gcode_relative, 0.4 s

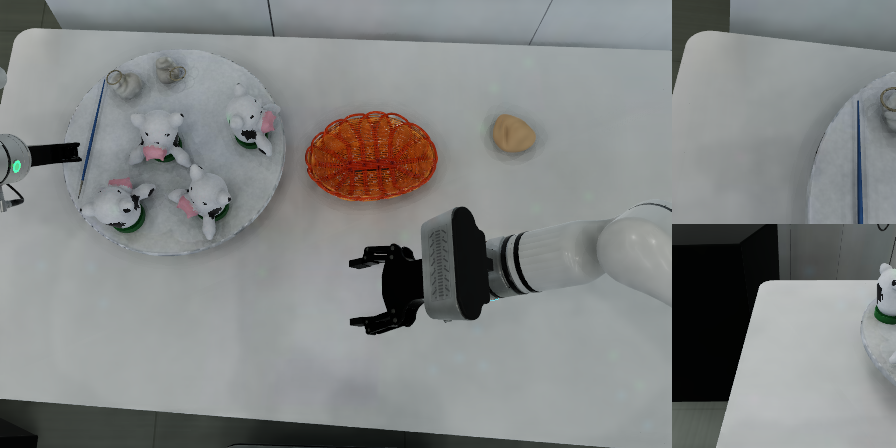R 291 -34 169, -1 71 -70, 100 1 0, 62. L 492 357 105, 44 -10 -89, 2 -99 12, 0. Camera 148 -3 925, 29 0 -96, 1 -100 0

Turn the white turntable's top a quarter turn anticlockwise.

T1 G91 G1 X0.0 Y0.0 Z0.0 A0.0 B0.0 C0.0 S62.2
T2 G91 G1 X9.3 Y12.4 Z-18.7 A5.5 B0.4 C4.3 S0.0
